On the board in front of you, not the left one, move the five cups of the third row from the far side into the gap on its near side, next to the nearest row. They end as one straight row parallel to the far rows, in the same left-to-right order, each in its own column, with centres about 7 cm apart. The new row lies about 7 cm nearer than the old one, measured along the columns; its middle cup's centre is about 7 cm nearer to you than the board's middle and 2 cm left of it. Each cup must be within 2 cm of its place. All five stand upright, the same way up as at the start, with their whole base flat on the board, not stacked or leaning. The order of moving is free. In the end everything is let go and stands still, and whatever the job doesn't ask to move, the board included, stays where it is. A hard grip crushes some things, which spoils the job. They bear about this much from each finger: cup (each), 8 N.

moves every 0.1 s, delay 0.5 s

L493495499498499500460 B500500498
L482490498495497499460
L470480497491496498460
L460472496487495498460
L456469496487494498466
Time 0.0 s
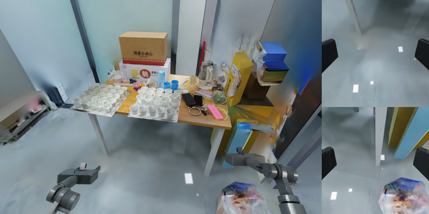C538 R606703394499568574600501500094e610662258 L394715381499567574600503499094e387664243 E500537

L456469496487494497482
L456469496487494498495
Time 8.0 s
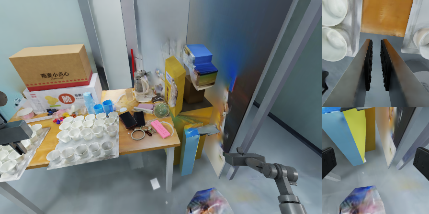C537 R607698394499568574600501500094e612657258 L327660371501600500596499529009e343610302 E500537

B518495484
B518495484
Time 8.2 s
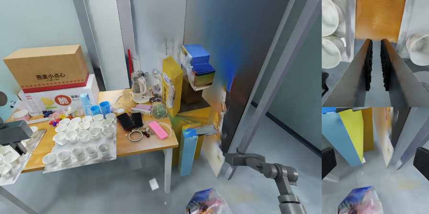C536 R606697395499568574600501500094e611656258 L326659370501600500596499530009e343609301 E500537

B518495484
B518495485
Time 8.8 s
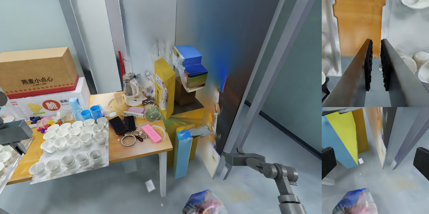C538 R607700391500568574600501499094e610659255 L327662370501600500596499529009e342612301 E500537

B513496489
B509497493
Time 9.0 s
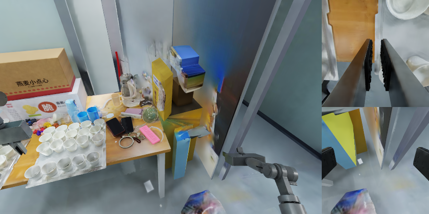C537 R609701391500568574600501499094e612660255 L329663370501600500596499529009e345613300 E500537

hold
hold
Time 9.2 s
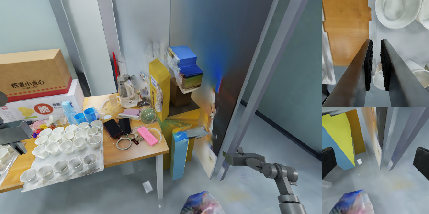C537 R606700392499568574600501500094e610659256 L326662369501600500596499529009e342612300 E500537

hold
hold
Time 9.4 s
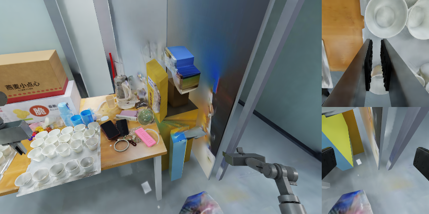C538 R606699394498568574600501502094e613658257 L327661366501600500595499531009e344611297 E500537

hold
E699500
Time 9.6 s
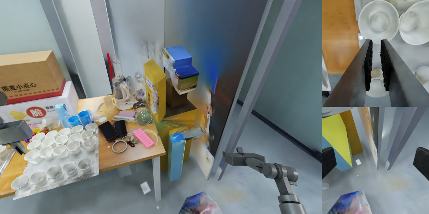C538 R608700390499568574600501500094e612659254 L328662367501600500596499529009e344611298 E500537

E699500
E652500
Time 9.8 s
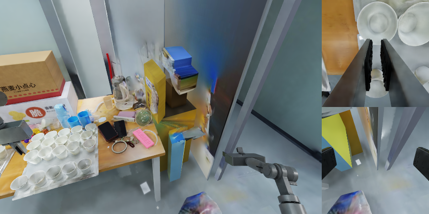C538 R608700390499568574600501500094e612659254 L328662367501600500596499529009e344611298 E500537

E582500
E521500
hold
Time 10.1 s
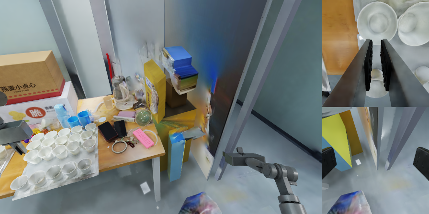C538 R608700390499568574600501500094e612659254 L328662367501600500596499529009e344611298 E506537

hold
L501504503
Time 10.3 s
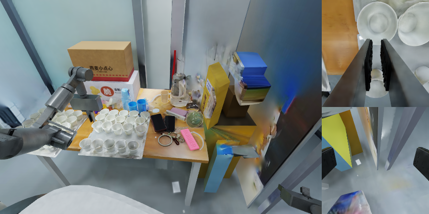C537 R659700338528568568592501461094e610659211 L392662426501600500599499490009e380612356 E527537

L503507505
L505512509500501501500
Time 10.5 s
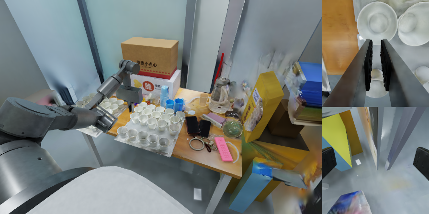C538 R683701288546568557577501437094e600660180 L451663448500600500592499462009e420613384 E540537

L507517512
L506513509
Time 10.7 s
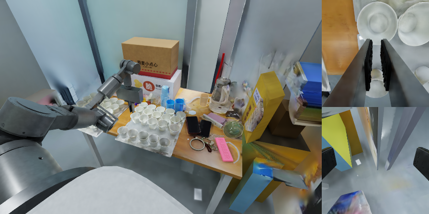C538 R683701288546568557577501436094e599660180 L452663448500600500592499462009e421613385 E540537

L504508506
L502504503
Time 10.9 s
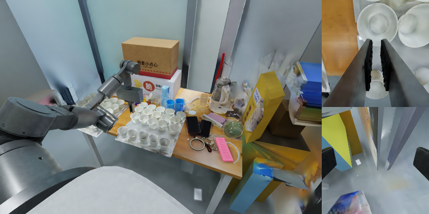C538 R683701288546568557577501436094e599660180 L452664449501600500593499462009e421613385 E540537

hold
hold
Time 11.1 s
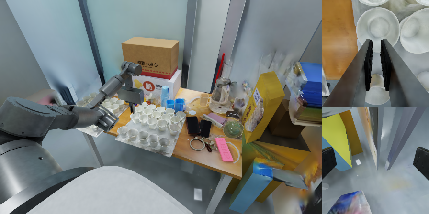C538 R683701288546568557577501436094e599660180 L453668451500600499592500461009e422612385 E540537

hold
L501513500
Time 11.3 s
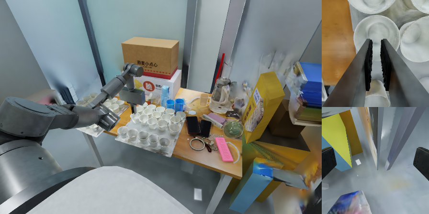C538 R683701288546568557577501436094e599660180 L455671453500600499592500461009e424612386 E540537

L503525500
L502532499
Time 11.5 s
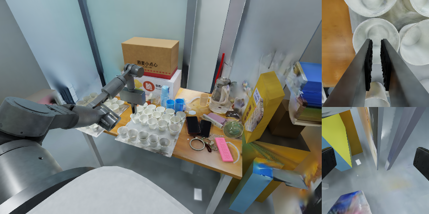C538 R683701288546568557577501436094e599660180 L455671453500600499592500461009e424611386 E540537

L501535499
L501527498
L500517499
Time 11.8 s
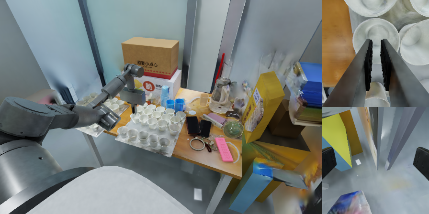C538 R683701288546568557577501436094e599660180 L455671453500600500592500461009e424612386 E540537

L496507493
L492500486
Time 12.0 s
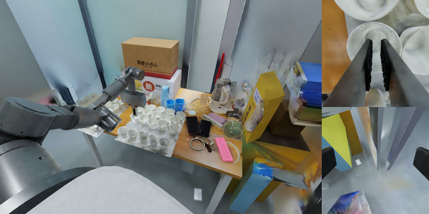C538 R683701288546568557577501436094e599660180 L456677454500600500592500461009e425613385 E540537

L488500479
L485500475
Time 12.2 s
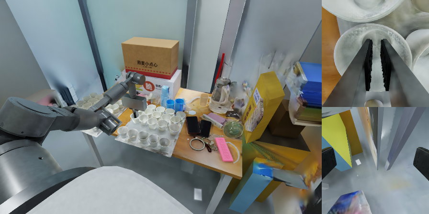C538 R683701288546568557577501436094e599660180 L456684453500600500592500461009e425616383 E540537

L484501473
L485500474
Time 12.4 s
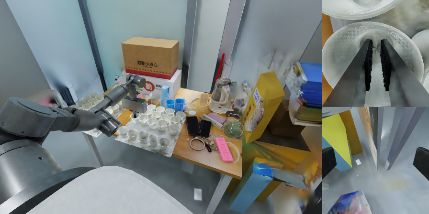C538 R683701287546568557577501436094e599660180 L456687453500600500592500461009e425617382 E540537

L489500481
L492501487
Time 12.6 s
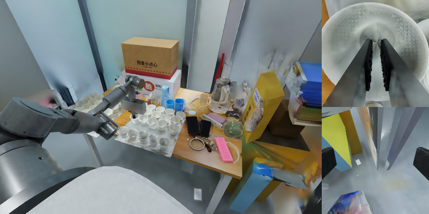C538 R683701287546568557577501436094e599660180 L454687449500600500592500461009e422621380 E540537

L496501493
L499501498
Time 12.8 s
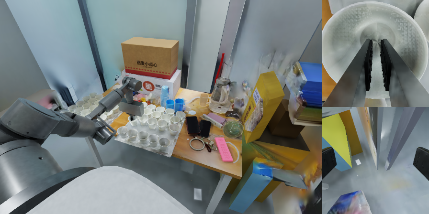C538 R683701288546568557577501436094e599660180 L451687443500600500592500461009e418625376 E540537

hold
hold
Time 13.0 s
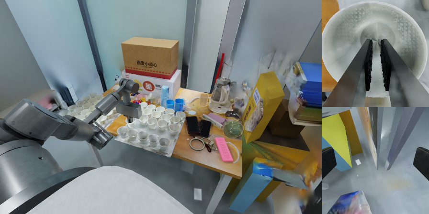C538 R683701288546568557577501436094e599660180 L448686438500600500592500461009e414628373 E540537

L500490501
L500480502
